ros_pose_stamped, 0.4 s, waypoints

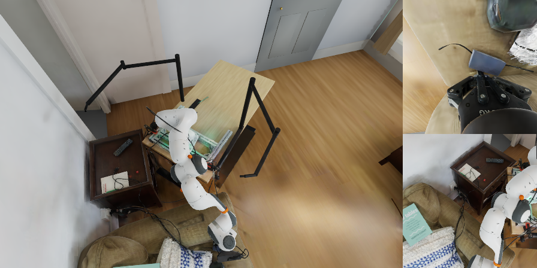R 349 590 26, -7 -10 -99, 67 -74 2, 0. Camera 583 586 1640, -46 -31 -83, -57 83 0
pose: {position: {x: 0.3493, y: 0.5903, z: 0.0264}, orientation: {x: 0.933, y: 0.356, z: -0.052, w: 0.033}}
gripper: {position: 0.0004}

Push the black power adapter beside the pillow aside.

pose: {position: {x: 0.3771, y: 0.5851, z: 0.0244}, orientation: {x: 0.931, y: 0.362, z: -0.044, w: 0.020}}
gripper: {position: 0.0000}
